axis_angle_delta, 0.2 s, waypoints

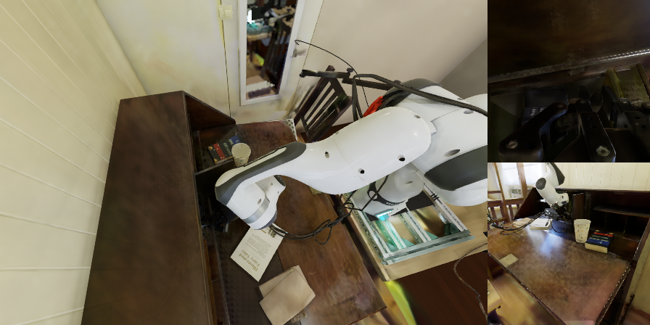R 721 -48 46, 71 8 -70, 5 99 15, 21. Camera 637 126 746, -13 -51 -85, -97 23 1

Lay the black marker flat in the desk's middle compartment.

position: 1.5 -0.5 -1.2; rotation: -0.77 0.56 -0.30 1.3; gripper: 0.0
